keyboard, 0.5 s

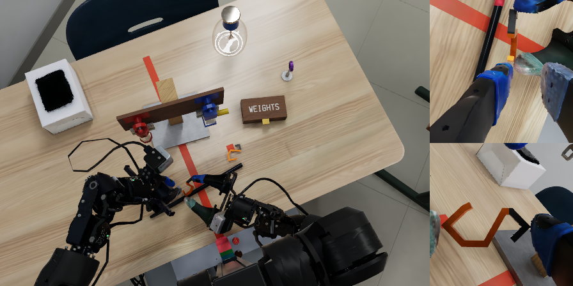R -54 1004 129, -93 -4 37, 31 -61 72, 54. L -86 957 127, 61 77 15, 66 -39 -64, 18. Camera 1105, 0 97 23, 100 0 0

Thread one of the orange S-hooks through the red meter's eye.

R> d3 r5 s6 i6 q5 j1 x13 L> a1 x1
